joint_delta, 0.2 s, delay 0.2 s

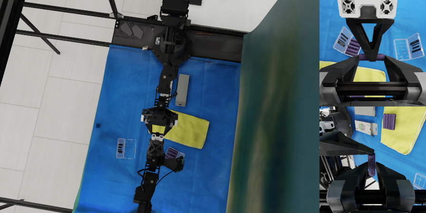R joints -1 -7 35 7 13 83, 2 -20 191, 0 76 -65, 0 -65 -76, 13. L joints 1 -4 28 -2 17 1, 0 -3 192, 0 -76 -65, -100 -1 1, 48. Camera 25 -94 1302, -3 18 -98, 99 16 0

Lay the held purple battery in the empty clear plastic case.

R500500501504494497493 L502499502487499512519
